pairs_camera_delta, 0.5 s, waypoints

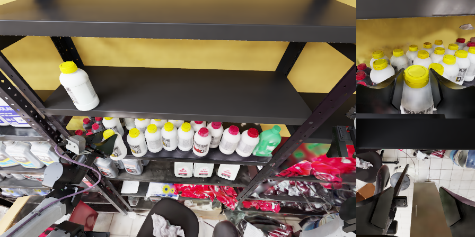R 587 127 574, 1 26 96, 100 4 -2, 87. L -274 61 637, 42 -85 32, 90 33 -30, 47. Camera 703, 0 -68 -74

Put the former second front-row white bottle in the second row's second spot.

R: position x=+0 y=+0 z=+0 rotation rx=+0.0 ry=+0.0 rz=+0.1 | L: position x=-7 y=-7 z=+33 rotation rx=+1.4 ry=+0.5 rz=+0.1 grip=-45
